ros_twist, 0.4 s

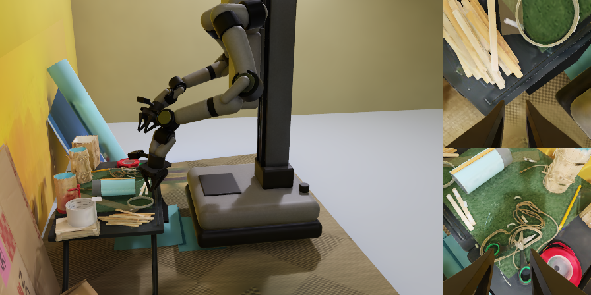R 421 -178 179, 55 53 -65, 70 -71 1, 34. L 401 263 111, 16 -14 -98, -66 -75 0, 20. Base. Camera 429 1822 820, -16 -93 -34, -99 17 0

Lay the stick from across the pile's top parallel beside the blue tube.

right_twist: {linear: {x: 0.000, y: 0.000, z: 0.000}, angular: {x: 0.00, y: 0.00, z: 0.00}}
right_gripper: {position: 0.033}
left_twist: {linear: {x: 0.000, y: 0.000, z: 0.000}, angular: {x: 0.00, y: 0.00, z: 0.00}}
left_gripper: {position: 0.021}
cmd_vel: {linear: {x: 0.050, y: 0.001}, angular: {z: -0.014}}
